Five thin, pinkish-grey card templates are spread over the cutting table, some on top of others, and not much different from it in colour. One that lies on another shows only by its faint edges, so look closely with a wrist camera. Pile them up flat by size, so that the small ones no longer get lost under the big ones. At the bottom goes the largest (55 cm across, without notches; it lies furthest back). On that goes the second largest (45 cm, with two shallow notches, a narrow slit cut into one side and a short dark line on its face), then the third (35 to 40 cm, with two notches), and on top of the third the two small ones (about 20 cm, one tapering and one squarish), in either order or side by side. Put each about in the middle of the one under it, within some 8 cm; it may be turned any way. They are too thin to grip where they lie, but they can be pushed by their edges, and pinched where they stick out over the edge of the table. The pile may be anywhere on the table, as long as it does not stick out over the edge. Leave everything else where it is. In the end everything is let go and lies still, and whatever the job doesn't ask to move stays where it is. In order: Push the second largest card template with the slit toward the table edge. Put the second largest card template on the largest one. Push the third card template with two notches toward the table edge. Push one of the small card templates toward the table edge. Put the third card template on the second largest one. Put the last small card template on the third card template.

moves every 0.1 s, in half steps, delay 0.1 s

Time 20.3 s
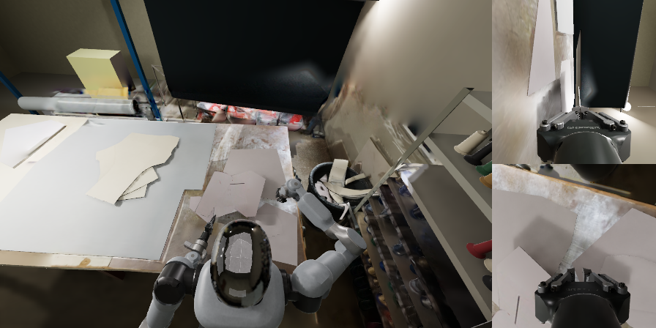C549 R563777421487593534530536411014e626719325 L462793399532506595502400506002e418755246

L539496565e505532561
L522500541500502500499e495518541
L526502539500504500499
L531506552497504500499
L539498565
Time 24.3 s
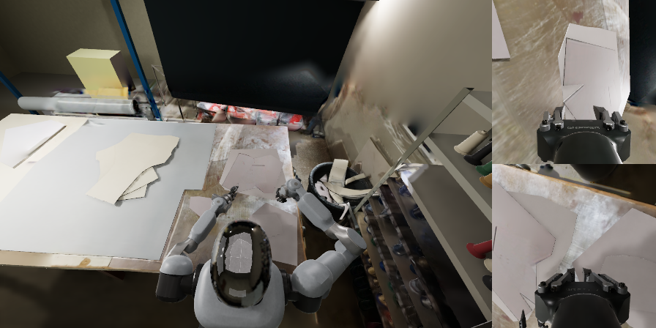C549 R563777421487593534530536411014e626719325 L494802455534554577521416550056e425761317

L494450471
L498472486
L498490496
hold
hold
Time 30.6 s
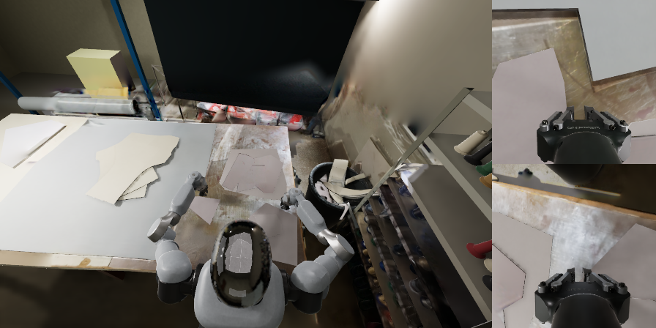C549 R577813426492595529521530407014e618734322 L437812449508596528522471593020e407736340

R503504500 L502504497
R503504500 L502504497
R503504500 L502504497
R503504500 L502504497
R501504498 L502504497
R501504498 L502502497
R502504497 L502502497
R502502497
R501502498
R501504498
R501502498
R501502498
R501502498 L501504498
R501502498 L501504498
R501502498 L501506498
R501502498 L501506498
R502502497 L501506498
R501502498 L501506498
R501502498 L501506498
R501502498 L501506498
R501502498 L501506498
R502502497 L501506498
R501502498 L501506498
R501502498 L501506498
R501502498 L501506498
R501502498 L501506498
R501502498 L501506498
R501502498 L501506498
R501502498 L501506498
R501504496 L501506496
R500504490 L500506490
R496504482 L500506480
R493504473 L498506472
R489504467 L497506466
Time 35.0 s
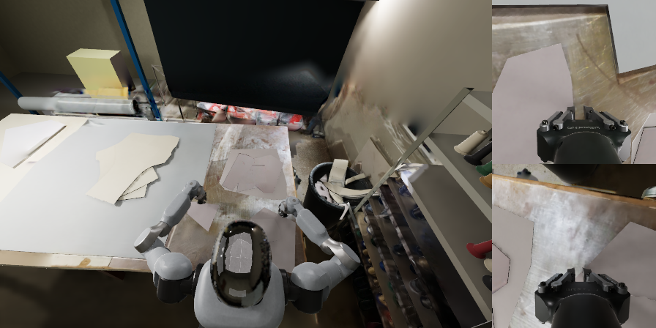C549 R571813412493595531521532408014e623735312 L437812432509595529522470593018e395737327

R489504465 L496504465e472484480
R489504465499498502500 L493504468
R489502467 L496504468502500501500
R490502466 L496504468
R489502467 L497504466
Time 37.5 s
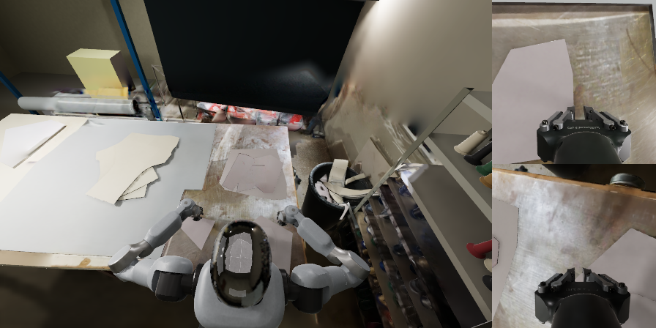C549 R566807397492595531521533408014e629733303 L435812404509594532522467592018e379731304

L497504488e504510488
L499504487
L499504484
L498504486
L497504490
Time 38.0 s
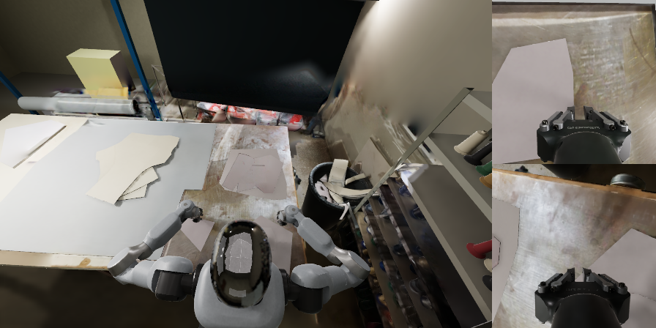C549 R566807397492595532521533408014e629732302 L435812402509594532522467592018e379732302

L496504495
L496504495
L496504495
L498504496
L498504496
L496504495
L496504495
L498504496
L498504496
L498504496
L498504496
L498504496
R499500484506500502500 L497504493
R501500468510498503500 L495504489
R502506440515496506500 L493504485
R501504427520496507500 L495504484
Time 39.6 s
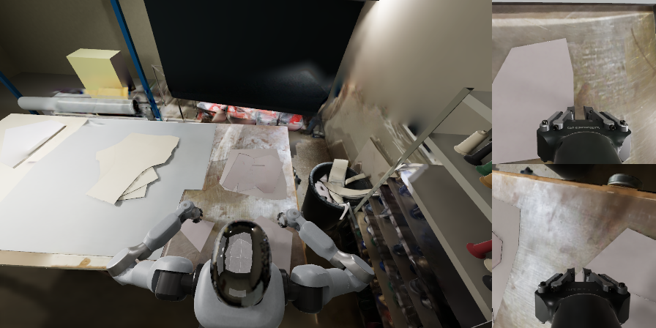C549 R566806393489591540520541411014e632729294 L435812401509594532522467592018e379731301

R503506418518498506500e531468396 L495504484
R497504419520496507506e525462397 L496504482
R500504418521496508506 L494504481e498504479
R500506414520496507500 L494504481e499506477
R500508438510498503500 L498504486
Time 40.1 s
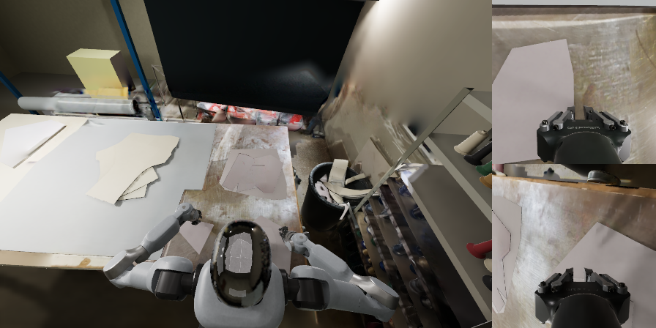C549 R567805377483581556519559421019e640719274 L433812398509594532522467592017e378730298

R500510438510498503500 L498504486500500500500
R500500436520498507500 L497504483
R503512411518496506500e513434462 L495504479
R502512435510496503500e504464471 L496504485
R501512437509498504505 L498504486e502506484
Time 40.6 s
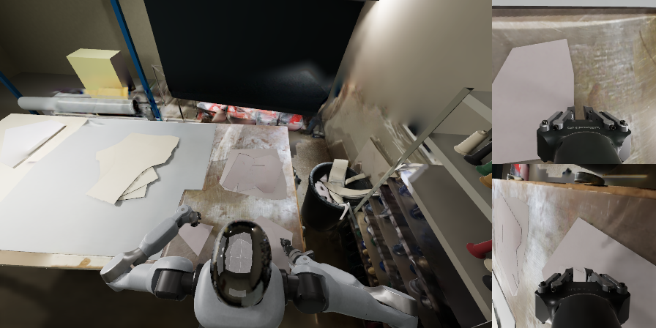C549 R567806360478570568518572432020e644703265 L433812395509594532522466592017e377730295

R501500437520498507505 L496504485e501506481
R505514415518496506500 L496504482
R505516435509498504500 L498504486
R506514437509498504500 L498504486
R504504434518498506500 L497502483
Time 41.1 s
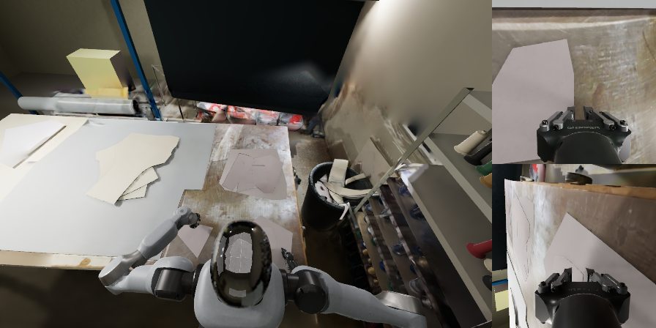C549 R568804348473554580514584447024e644699261 L432812393509594533522466592017e376730292

R504516412518498506500e487512453 L497502480
R503514438510498503500e488512459 L498504486e500504483
R506514440510500503505 L497504488e503506482
R503500438520498507505 L496502485
R505514415519498508500 L496502482500500500500
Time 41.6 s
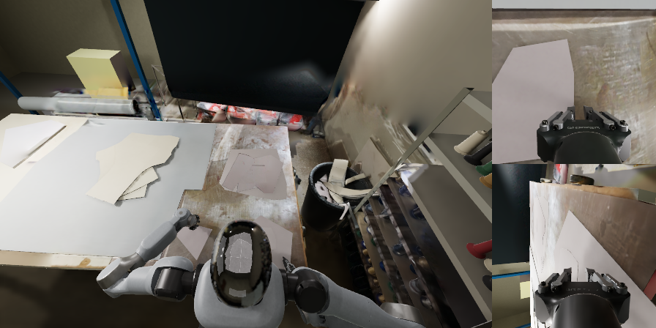C549 R568804334470541586512591461027e642701253 L431812390509594532521466592017e376729290

R505514442512498504500 L497504488
R505514442510500503500 L498504489
R502500435520498507500 L496502485
R503512414520498507500e458532432 L496504482
R505514442510500503500e469520451 L497504488e502504484
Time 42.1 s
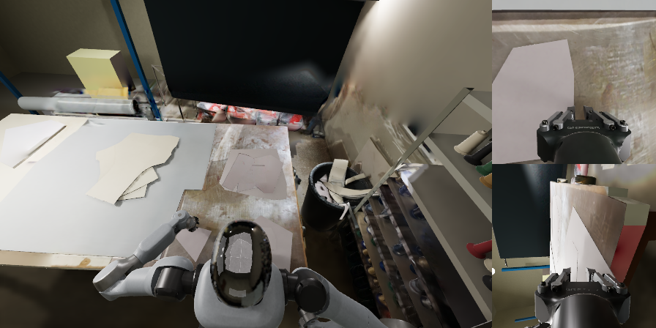C549 R568803319466523591507597478029e636707243 L431812387509594533521466591017e375728287

R508512444510500503505 L497502488e503506482
R504500436520498507506 L496502485
R504510419520498507500 L497502483
R503512445512498504500e455526453 L498504489
R504512454510498503500e454522454 L498502486
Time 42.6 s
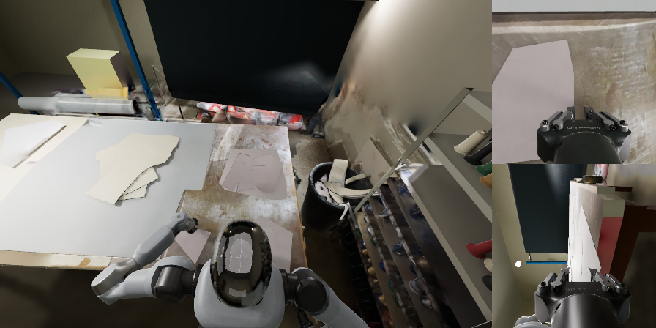C549 R569804302463506593502600494034e626714231 L430812385509594533521466592017e374727284

R509502450516500505500 L495502479500500500500
R504508461509502501500 L495502476e497494473
R501510486 L495502476e500496473
Re482496480 L496502478
Re480494476 L496502478
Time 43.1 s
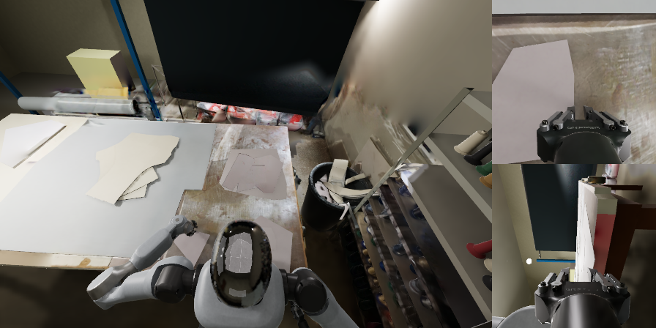C549 R569804296462498593501600502034e619718225 L429812380509594533521465591017e373725280

R502502497 L496502478
L496502478501500498500
L496502478e500494473
Re482494480 L495502476e503498475
Re479494475 L496502478
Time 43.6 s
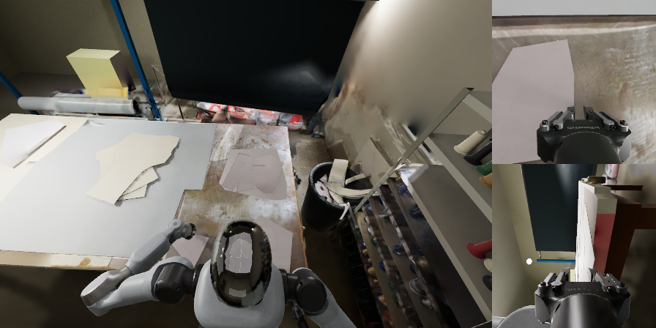C549 R569804296463498593500600502034e617718223 L428812376510593534521464591017e372722275

L496502478
L496502478
L496502478
Re482494480 L496502478
Re479494478 L496502478
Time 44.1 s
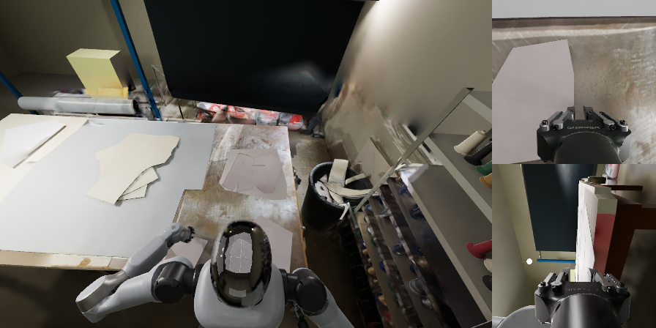C549 R569804296463499593500600502034e615718220 L427812371510593534521464591017e372720271

L496502478e505500476
L496502478e506502475
L496502478
L496502478
Re480496480 L495502479
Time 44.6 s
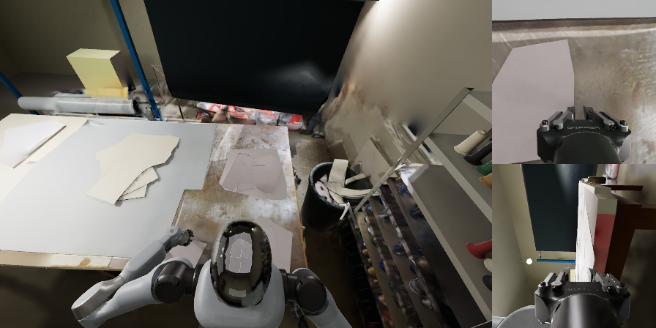C549 R570804296463499593501600502034e613717218 L426812366510593534521464591017e372718265

Re478496479 L495502479
L497502483
L498502486
L499492494
L502484501
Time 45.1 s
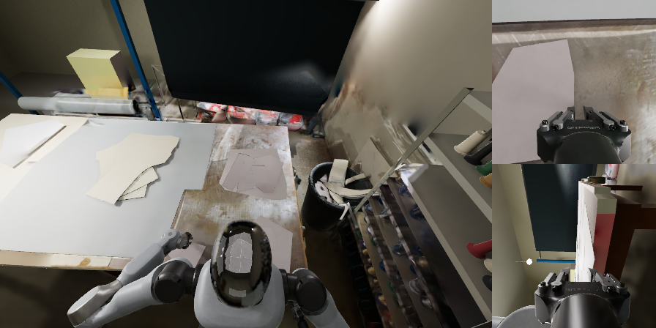C549 R570804296464499593500600502034e610717216 L425812362510594534521465591017e373717262

Re482496484 L501478508
Re478496482 L501480516
L500480517
L501480516
L502478518
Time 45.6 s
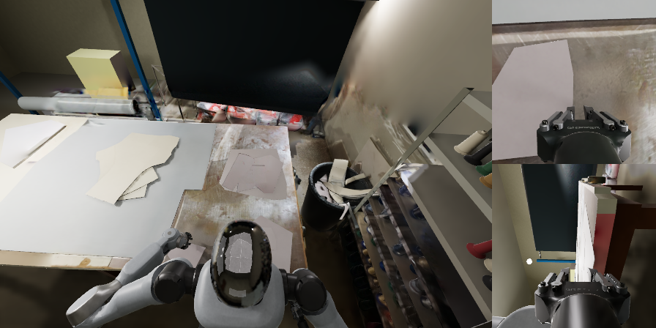C549 R570804296463499593500600502034e608717214 L425810361510594532521467592018e372716262

L503478517e504510498
L502476518e506512499
Re482498487 L503478520
Re482498487 L502482518
L501486516
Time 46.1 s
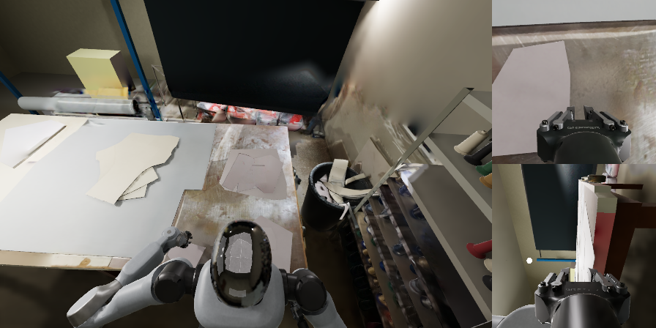C549 R570804296463499593500600502034e607717213 L425807362510594532521467592018e373717261

L499488514
L499490514
L501490513
L502492511
L501494508
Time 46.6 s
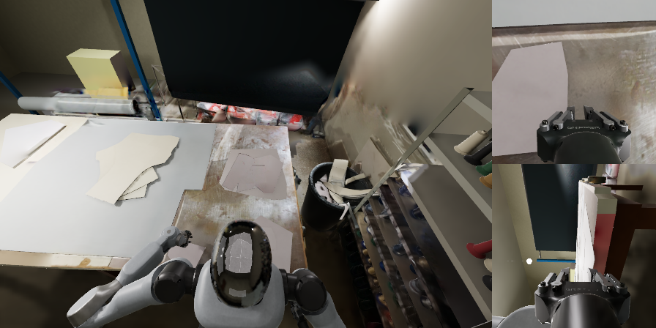C549 R570804296463499593500600502034e606717213 L425806363510594533521466592018e373717262

L499496504
hold
hold
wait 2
R500512500 L501500491506500499500
R500524500 L501500481510498500500
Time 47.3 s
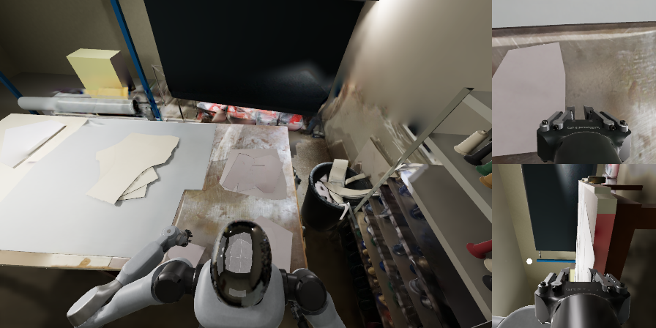C549 R570805296463499593501600501034e605718213 L425805364510593536521463590018e375716256

R499536509 L506502455520496497500
R498546513 L506498440531494495500
R492530529 L507502421532492493500
R485512541e481518499 L506500423535492496500
R480500548e481512496 L506502420534492495505
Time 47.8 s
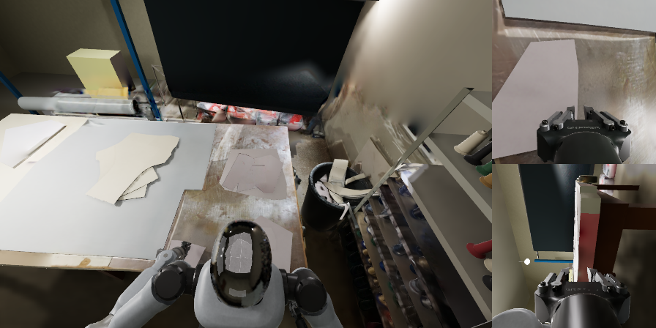C549 R568813299463500593501600501034e602725215 L426805352510581558517441579018e387709231

R484496553 L506506416532492493505
R487494542 L500508418532490496506
R488494533 L499514416531490495500
R494496518500498500466 L498514417532492496505
R497496508502498501466 L496516416532492496500e569500463
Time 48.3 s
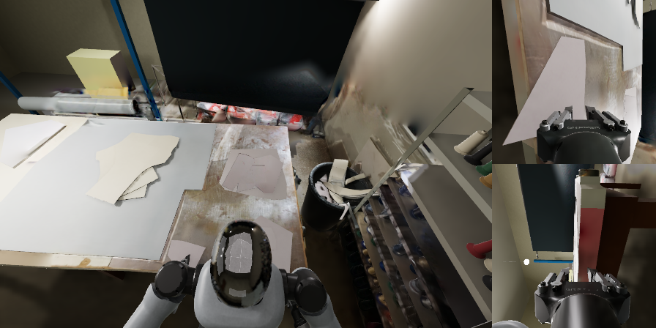C549 R565813309463499593500600501023e600727214 L428802333508552585509415551026e409697209

R500498503502500501477e491502496 L498518414531492495505e559514473
Re487502493 L496518416532490496500
L498518417532492496500
L501518417532492496500e522550504
R501480506 L498518417531492498505e515560511
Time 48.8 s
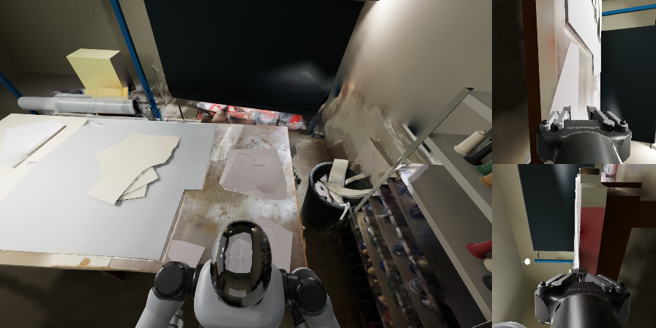C549 R565813309463499593500600501002e599727214 L429802316504523597502403523030e421702205

R500464510 L501518417531492498505
R501452523 L499518440521494498505
R501450530 L500520463508498499500
R501454530 L498508479506498499500e487520511
R500462524e498480489 L500506483506498499500e485516511
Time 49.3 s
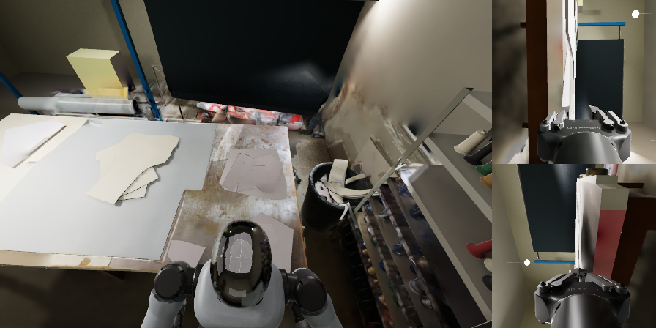C549 R565804314463500593500600500002e602721212 L428803301499501600500400501036e425714207

R500470520e494486488 L504506488
R501476516 L500506493
R499480514 L500504497
R501482513
R502484511
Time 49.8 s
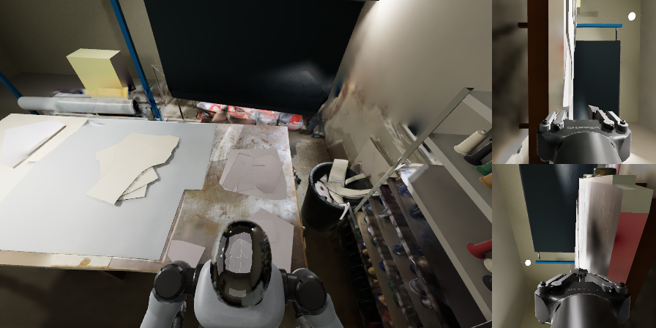C549 R565800317463499593500600501002e603718211 L429804300500499600499400499036e424716208

R500486510 Le485504507
R500486510 Le484504508
R500486510
R501486508
R501490506
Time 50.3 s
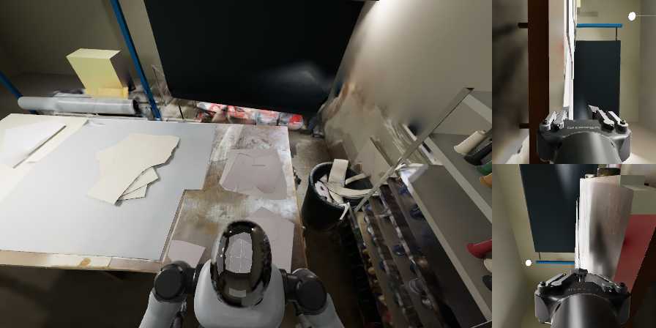C549 R565798319463499593500600501002e603717211 L429804300500500600500400500036e422716209

R500494503
R500496503
R500496503
R499496502
hold
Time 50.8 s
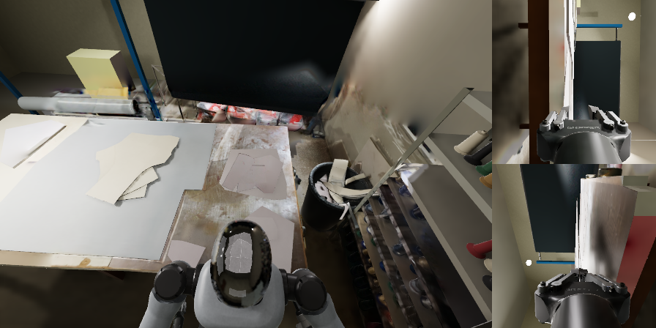C549 R565797319463499593500600501002e604717211 L429804300500500600500400500036e422716209

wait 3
R498496513
R494494525
R491490550
R490488569500502500498
R491484560
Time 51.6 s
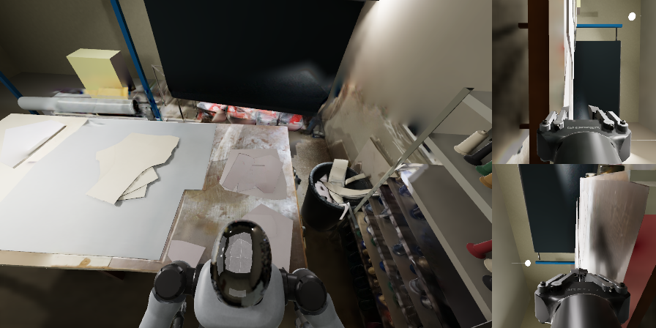C549 R564796325463500593500600500002e603718212 L429804300500500600500400500036e422716209

R489484559
R488488568500502500498e485530507
R488484568e481532506
R488482568503504500498
R488488571
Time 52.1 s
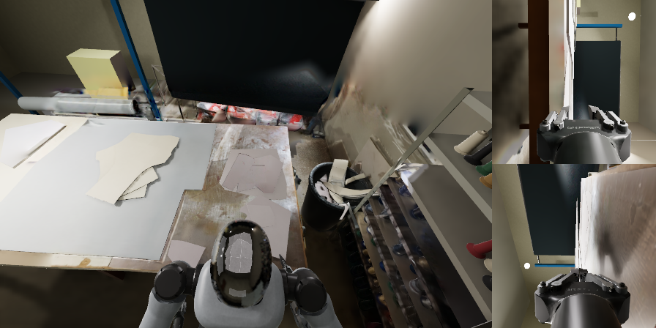C549 R561794341465500594500600500002e601725214 L429804300500500600500400500036e422716209

R488486568503504500498
R487488569
R486490571502504501498
R488488571 Le491504506
R487492569 Le491504506
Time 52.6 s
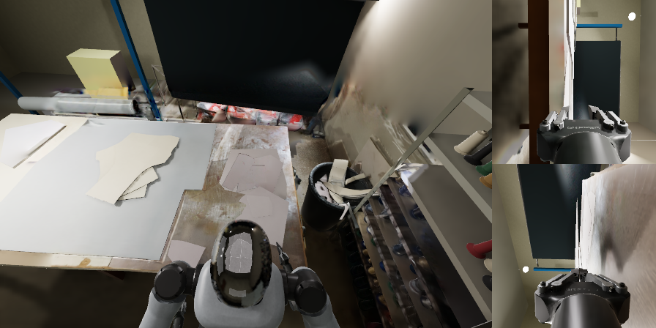C549 R558792358467500594501600500002e598734219 L429804300499500600500400500036e422716209

R486494574500504500498
R487496569e472548529
R487494569e469548532
R489496573502504501498
R492496573
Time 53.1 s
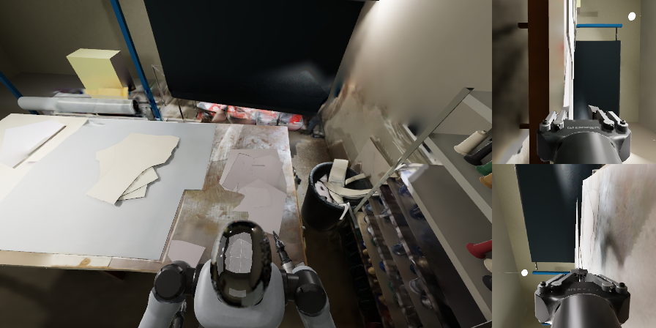C549 R554791377470500595501600500002e593746228 L429804300500500600500400500036e421716209

R486498571500504500498
R487500572
R486498571
R488498571500504500498
R486500574e473538552
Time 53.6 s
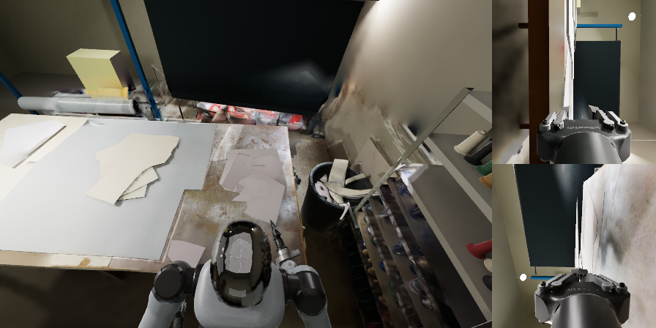C549 R551791394472501596501600499002e588756240 L429804300500500600500400500036e421716209

R486498571
R487498572500504500498
R487500572
R486498571
R487498572500504500498
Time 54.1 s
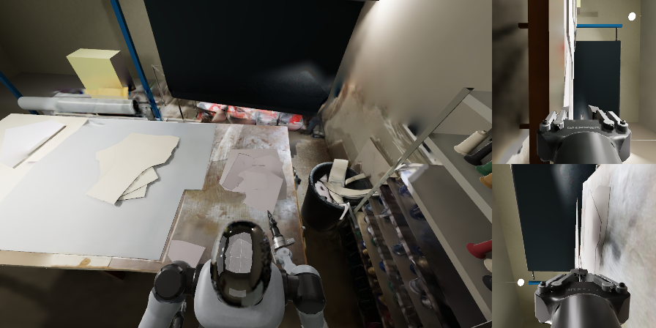C549 R548791410475501597501600499002e583764252 L429804300500500600500400500036e421716209

R484500573
R485498568e502514568
R488500571498502499498e508512570
R488502575497504498498
R488500561
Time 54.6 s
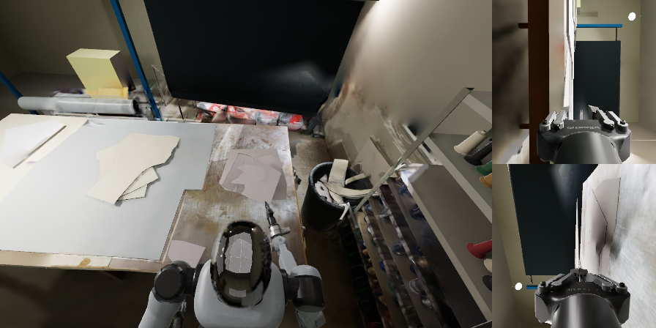C549 R545791428477502597501600498002e581768268 L429804300500500600500400500036e421716209

R487502559498502499498
R488510568494502498498e506502571
R492502549e519496553
R491500540497498498498 L501508498501498498500
R493512547492500497498 L501518498501496498500
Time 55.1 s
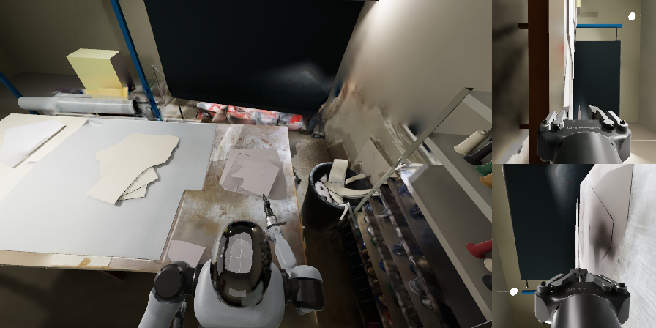C549 R542792441479505598501600495002e580769282 L429804300499499600500400499036e421717209

R492510556491500496498 L506534499500492500500
R487506555492500497498 L506546499500488500500
R491514543494500498498e510490551 L503538512500492500500
R491518533e514490545 L500524524
R498518520 L495510534
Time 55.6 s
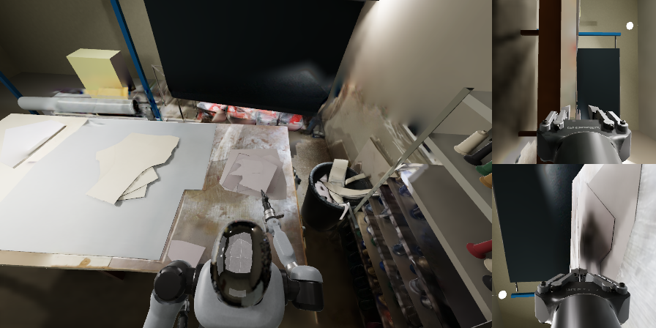C549 R539796453479512597503599489002e579768294 L430812302493499600499400499036e426725212

R502516514 L495502541
R501504508498500499514 L494498545
R498494506500500500509e518492513 L496496546
R498494506491500499521e525490516 L496498536
R500506507482500494515 L496498526
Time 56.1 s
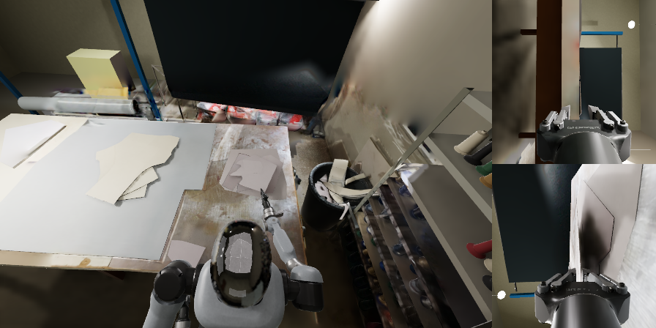C549 R539797455479513597503599487012e581767298 L429813311493499600500400499036e425727213

R500508510475500494522 L498498513500498500465e483502507
R500516510467500494515 L499498504500498500465e483500507
R502518511464500491520 L504498501500500500476
R500516510464500491514e517478552 L502500501500500500495
R503510500473500493515e522480538
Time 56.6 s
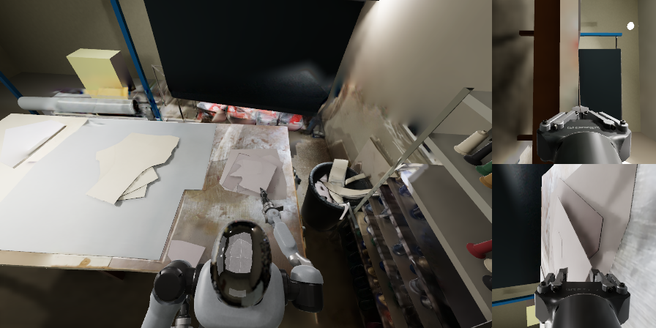C549 R539803456480541589508591459043e585765303 L428812314492499600500400499002e422727214

R507508487479500492509
R511510464486500495506 L501484506
R514498451 L501468508
R517484438 L501440530
R517464438 L501422550
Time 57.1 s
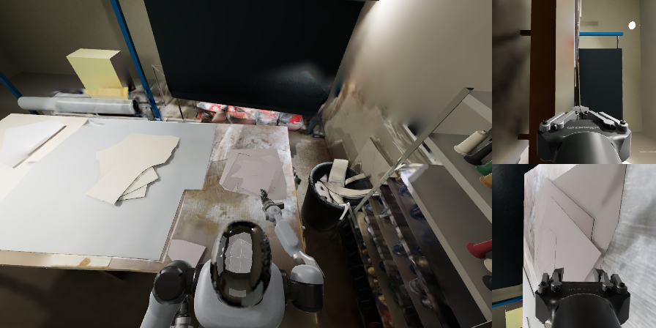C549 R540803449482553583512585449055e590763304 L429809315492500600500400500002e421724213

R513452455 L503424551
R509460467 L502440541
R506482482 L501468523
R506498492 L499484509
R506508495 L498496499
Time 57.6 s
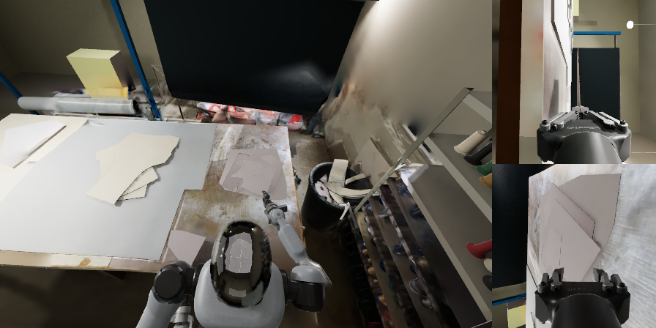C549 R542793441481552583512585449055e595762297 L429797324492499600499400499002e417717211

R505508496
R507510497
R507510497
R504508498
R501504498
hold
